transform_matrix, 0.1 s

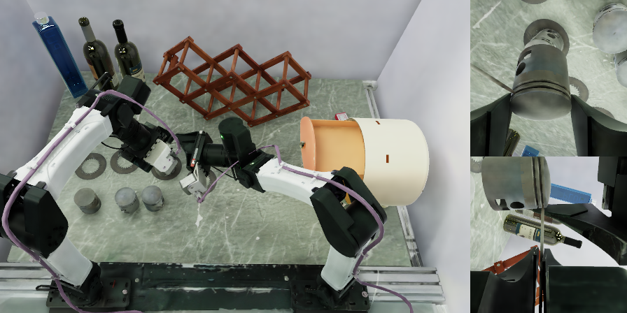R 345 94 204, 22 94 -28, -5 30 95, 2. L 330 170 177, 9 -35 -93, -80 53 -28, 57. Camera -150 -23 944, 52 -3 -85, 0 -100 4
right matrix: -0.975 -0.053 0.216 0.345 0.191 0.297 0.936 0.094 -0.113 0.953 -0.280 0.204; gripper: 0.002
left matrix: -0.591 -0.801 0.093 0.330 -0.773 0.530 -0.350 0.170 0.231 -0.279 -0.932 0.177; gripper: 0.057

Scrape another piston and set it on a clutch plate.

right matrix: -0.975 -0.052 0.215 0.345 0.191 0.298 0.935 0.094 -0.112 0.953 -0.281 0.204; gripper: 0.000
left matrix: -0.508 -0.857 0.084 0.328 -0.821 0.451 -0.351 0.171 0.263 -0.247 -0.933 0.181; gripper: 0.016
